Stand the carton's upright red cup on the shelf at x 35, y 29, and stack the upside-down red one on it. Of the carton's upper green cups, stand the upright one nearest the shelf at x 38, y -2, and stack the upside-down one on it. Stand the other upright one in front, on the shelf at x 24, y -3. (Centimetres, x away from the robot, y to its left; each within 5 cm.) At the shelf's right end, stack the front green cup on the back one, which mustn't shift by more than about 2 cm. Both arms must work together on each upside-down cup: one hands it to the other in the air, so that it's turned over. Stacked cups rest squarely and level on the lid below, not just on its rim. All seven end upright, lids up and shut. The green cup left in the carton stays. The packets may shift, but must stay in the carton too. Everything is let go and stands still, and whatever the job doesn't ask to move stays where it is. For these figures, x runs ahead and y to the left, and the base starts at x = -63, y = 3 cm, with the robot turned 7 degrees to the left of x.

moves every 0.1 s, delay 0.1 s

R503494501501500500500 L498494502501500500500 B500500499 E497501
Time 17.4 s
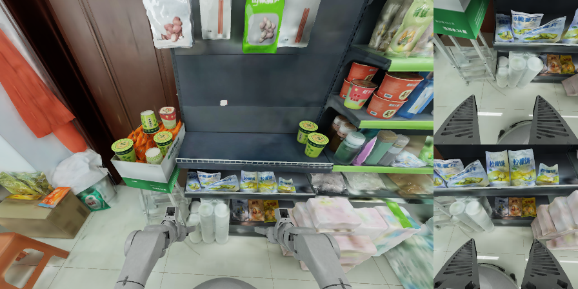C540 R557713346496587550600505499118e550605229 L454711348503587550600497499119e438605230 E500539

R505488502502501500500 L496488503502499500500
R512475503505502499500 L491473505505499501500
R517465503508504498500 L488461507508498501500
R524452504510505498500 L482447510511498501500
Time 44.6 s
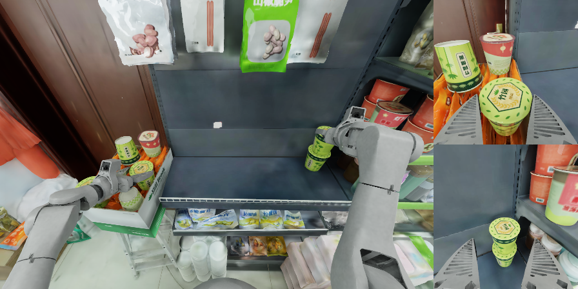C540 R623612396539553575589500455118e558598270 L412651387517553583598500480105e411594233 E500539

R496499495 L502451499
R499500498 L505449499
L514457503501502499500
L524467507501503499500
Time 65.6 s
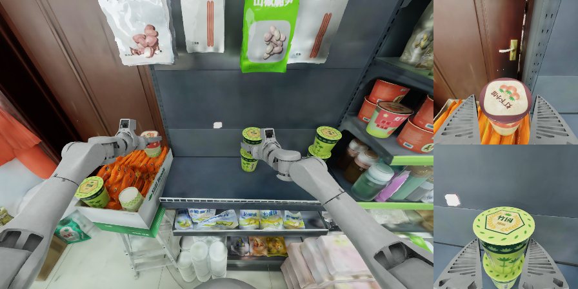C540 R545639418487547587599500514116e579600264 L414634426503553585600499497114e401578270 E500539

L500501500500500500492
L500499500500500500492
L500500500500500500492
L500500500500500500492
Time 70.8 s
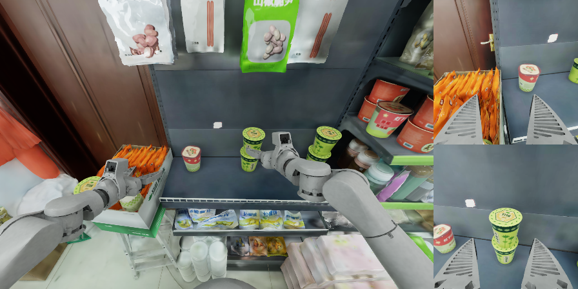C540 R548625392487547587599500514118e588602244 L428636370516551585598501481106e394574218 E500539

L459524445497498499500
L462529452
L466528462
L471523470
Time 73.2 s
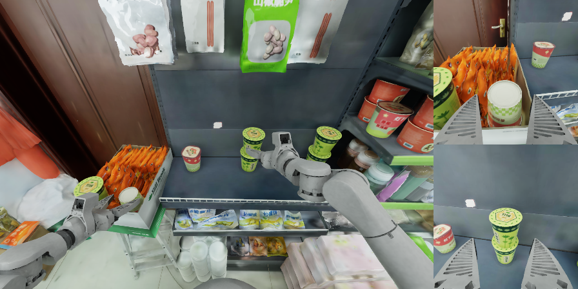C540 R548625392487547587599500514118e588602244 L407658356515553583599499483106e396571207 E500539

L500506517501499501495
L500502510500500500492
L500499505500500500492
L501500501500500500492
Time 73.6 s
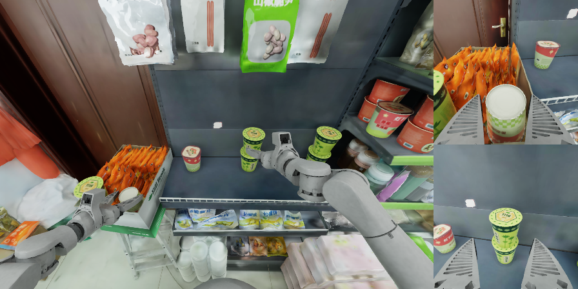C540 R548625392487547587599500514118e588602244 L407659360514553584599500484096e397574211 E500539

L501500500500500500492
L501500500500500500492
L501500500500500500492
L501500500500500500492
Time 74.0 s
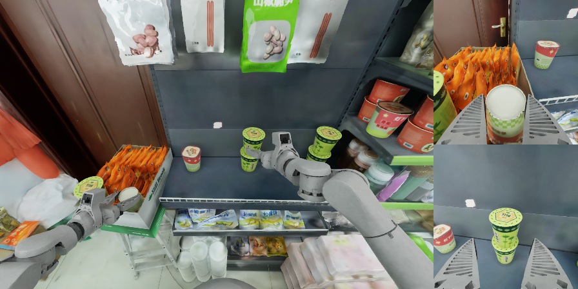C540 R548625392487547587599500514118e588602244 L407659360514553584599500484083e396574211 E500539

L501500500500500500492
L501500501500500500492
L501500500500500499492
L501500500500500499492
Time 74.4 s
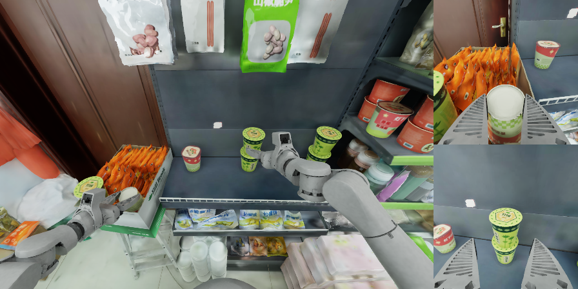C540 R548625392487547587599500514118e588602244 L407659360514553584599500484075e396574211 E500539

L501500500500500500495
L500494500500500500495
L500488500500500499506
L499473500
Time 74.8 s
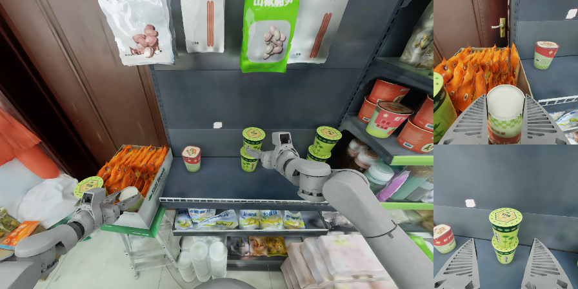C540 R548625392487547587599500514118e588602244 L407657360514553584599500484075e396573210 E500539

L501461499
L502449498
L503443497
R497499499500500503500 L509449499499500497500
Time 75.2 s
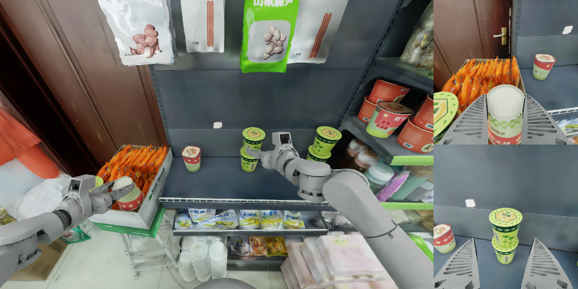C540 R548625392487547587599500514118e587602243 L406639361514552584599500484075e394568207 E500539

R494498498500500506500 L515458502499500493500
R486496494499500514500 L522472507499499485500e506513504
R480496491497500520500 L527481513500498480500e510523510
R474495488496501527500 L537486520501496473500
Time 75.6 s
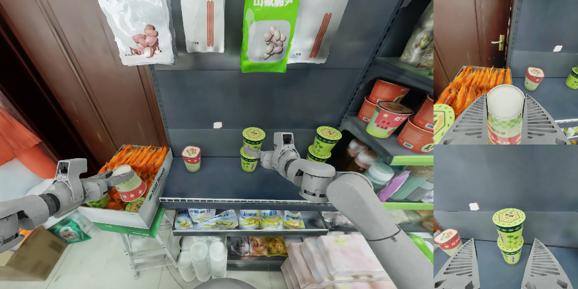C540 R545624391481546587598513514118e585603241 L413625362520552583598485485075e394568207 E500539

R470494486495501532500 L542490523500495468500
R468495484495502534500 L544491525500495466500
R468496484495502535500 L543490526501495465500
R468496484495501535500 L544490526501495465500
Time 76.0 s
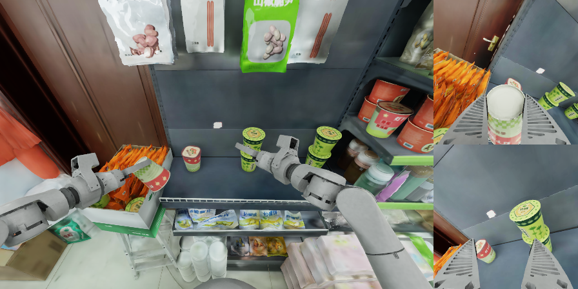C540 R532620386463537585583555512118e576605234 L431622369536540584582444492075e402581214 E500539

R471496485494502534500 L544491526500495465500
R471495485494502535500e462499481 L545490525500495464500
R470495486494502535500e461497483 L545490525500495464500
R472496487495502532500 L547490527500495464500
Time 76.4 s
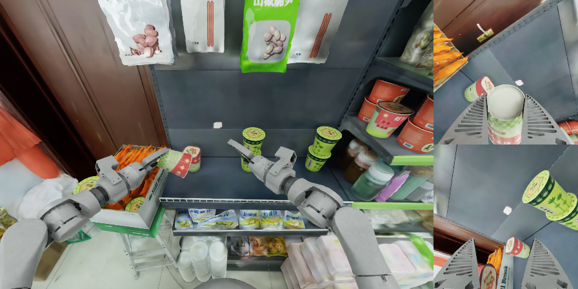C540 R517617379448518583541591506118e562605226 L452619379546519587541409498075e417595222 E500539

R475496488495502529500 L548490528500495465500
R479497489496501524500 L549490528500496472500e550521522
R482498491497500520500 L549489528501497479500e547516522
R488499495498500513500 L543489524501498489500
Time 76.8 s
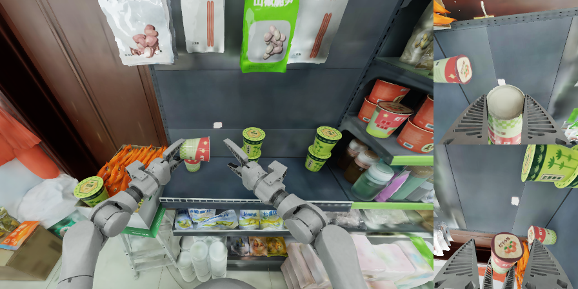C540 R509614375445502584507600502118e553604222 L472617389546502589503400501075e433603229 E500539

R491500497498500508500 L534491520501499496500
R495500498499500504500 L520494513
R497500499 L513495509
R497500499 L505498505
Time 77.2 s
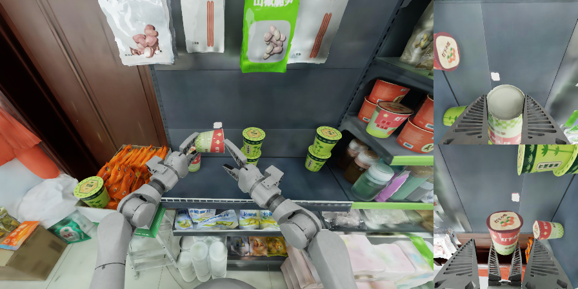C540 R508614374445500584500600501118e551603221 L482614394546500589500400500075e441605234 E500539

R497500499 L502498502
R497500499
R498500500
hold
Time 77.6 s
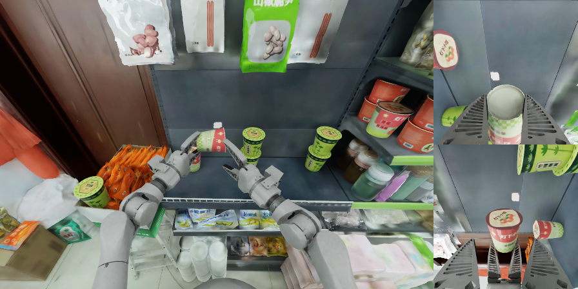C540 R507614374445500584500600501118e551603221 L483614394546500589500400500075e442605234 E500539

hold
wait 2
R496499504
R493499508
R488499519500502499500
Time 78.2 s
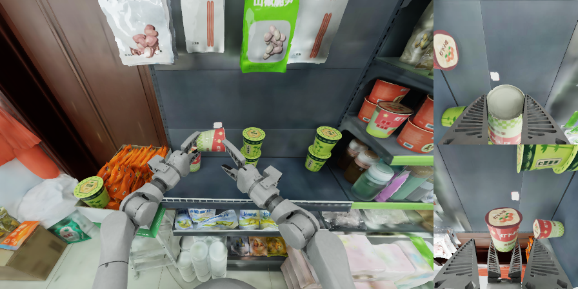C540 R506614375445499583499600500118e550603222 L483614395545500589499400500075e442605234 E500539

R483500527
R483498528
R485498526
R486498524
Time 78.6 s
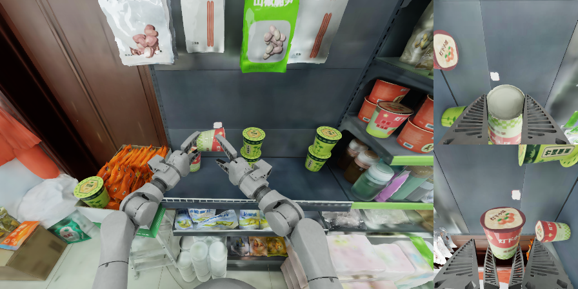C540 R500615384446500584500600500118e546603229 L483614395545500589499400500075e442605234 E500539

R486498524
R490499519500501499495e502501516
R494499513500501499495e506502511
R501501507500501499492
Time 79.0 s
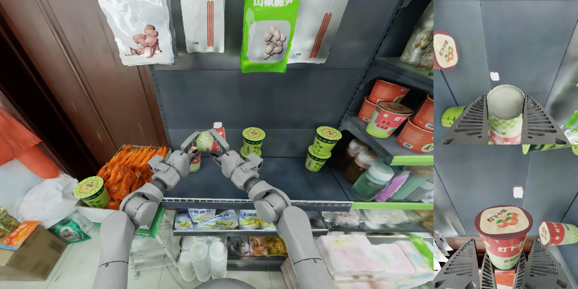C540 R494614391446500584500600500115e545603236 L483614395545500589499400500075e442605234 E500539

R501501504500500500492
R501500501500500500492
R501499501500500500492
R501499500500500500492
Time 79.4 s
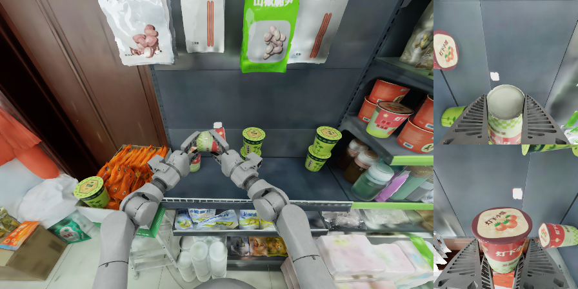C540 R494614393447500585500600500100e546603237 L483614395545500589499400500075e442605234 E500539

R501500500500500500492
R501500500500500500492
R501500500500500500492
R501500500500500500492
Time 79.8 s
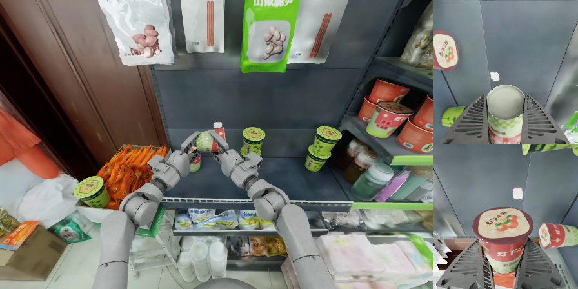C540 R494614393447500585500600500090e546603237 L483614395545500589500400500075e442605234 E500539

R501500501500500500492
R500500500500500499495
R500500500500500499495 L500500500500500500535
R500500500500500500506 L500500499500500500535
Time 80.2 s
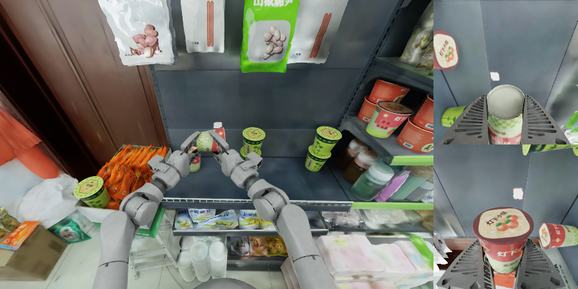C540 R494614393447500585500600500089e546603237 L483614395545500589500400500081e442605235 E500539

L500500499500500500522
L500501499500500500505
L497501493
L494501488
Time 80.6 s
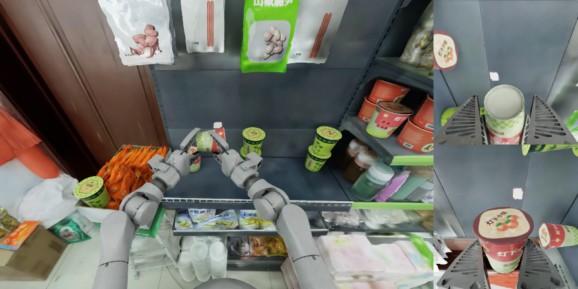C540 R494614393447500585500600500089e546603237 L483614394545499589500400500109e441605234 E500539

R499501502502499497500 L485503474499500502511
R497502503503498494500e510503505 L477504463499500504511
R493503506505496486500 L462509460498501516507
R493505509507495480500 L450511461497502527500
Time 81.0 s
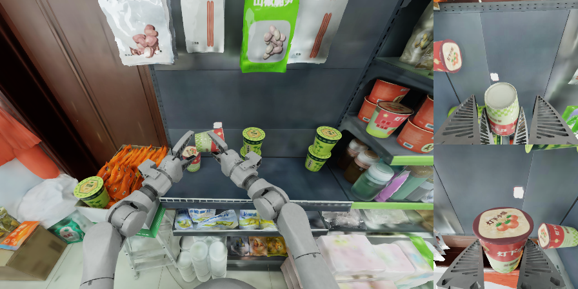C540 R493615393445501583507600503089e548604239 L475613385545502589505400499118e438603225 E500539

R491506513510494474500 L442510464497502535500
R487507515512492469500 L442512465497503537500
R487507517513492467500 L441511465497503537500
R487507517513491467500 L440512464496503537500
